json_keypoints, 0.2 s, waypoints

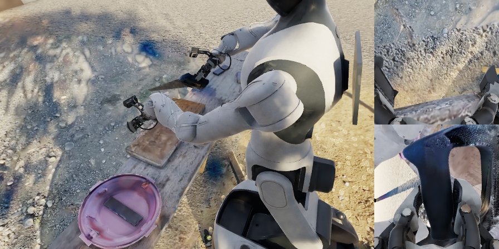R 401 -174 238, 30 84 -46, 45 -55 -70, 41. L 627 45 34, 64 -11 -76, -17 -99 0, 119. Camera -40 757 849, 35 -66 -66, -88 -47 0
{"right": {"points": [365.4, -274.0, 293.2, 387.6, -157.0, 259.3, 414.9, -190.4, 216.6]}, "left": {"points": [550.5, 57.7, 125.9, 615.5, -23.7, 34.4, 638.5, 113.3, 34.3]}}

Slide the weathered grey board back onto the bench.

{"right": {"points": [349.6, -295.7, 293.0, 381.6, -194.3, 236.3, 391.4, -206.4, 223.8]}, "left": {"points": [549.2, 57.1, 105.5, 612.1, -24.8, 12.4, 634.2, 114.0, 11.3]}}
